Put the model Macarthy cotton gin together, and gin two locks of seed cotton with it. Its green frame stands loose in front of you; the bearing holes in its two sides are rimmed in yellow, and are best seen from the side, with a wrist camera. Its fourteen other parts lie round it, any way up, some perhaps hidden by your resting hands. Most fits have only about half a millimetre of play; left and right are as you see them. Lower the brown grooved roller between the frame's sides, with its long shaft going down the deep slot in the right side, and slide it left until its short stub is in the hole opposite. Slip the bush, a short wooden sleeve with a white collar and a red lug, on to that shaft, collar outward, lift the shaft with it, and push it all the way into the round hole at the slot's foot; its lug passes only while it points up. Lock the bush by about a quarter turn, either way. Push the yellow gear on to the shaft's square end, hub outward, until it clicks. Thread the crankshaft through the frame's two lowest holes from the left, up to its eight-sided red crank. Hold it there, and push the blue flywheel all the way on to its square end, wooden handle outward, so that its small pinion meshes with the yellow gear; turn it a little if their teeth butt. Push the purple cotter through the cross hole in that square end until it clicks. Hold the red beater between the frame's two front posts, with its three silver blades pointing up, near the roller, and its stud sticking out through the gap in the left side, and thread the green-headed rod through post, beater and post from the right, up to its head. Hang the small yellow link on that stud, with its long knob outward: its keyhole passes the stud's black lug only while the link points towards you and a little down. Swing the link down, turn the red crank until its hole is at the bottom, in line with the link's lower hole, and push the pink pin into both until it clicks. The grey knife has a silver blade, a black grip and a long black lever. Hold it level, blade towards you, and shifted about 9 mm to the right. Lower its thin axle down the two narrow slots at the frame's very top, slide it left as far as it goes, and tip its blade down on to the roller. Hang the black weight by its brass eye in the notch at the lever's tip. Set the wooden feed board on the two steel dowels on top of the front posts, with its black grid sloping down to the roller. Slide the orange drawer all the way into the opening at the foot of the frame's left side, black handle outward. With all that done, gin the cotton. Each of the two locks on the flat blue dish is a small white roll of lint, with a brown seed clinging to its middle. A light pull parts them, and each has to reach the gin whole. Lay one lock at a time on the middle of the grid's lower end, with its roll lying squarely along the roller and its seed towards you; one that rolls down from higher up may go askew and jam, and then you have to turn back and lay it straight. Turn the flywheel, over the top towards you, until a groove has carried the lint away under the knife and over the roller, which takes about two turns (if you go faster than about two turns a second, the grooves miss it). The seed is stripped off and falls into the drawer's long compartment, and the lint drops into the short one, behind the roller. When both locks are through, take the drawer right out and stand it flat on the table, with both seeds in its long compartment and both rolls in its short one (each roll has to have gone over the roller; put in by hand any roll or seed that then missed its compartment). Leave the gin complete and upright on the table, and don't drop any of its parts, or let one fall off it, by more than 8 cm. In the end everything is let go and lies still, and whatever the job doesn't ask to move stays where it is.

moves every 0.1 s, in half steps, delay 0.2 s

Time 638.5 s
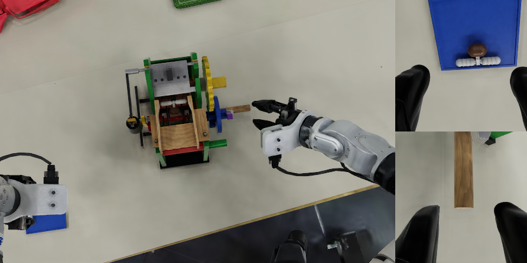C576 R523696313429555544488429570034e581647262 L421691267498600504505504400049e437635222

L490506485499484498500
L491506487497484497500
L494504492499488498500
L495502496501492498500
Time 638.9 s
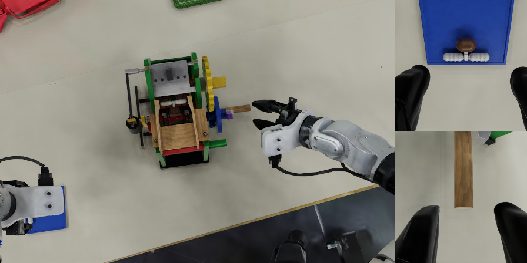C576 R523696313429555544488429570034e581647262 L420692264498600502512503401049e437635221

hold
hold
hold
hold
hold
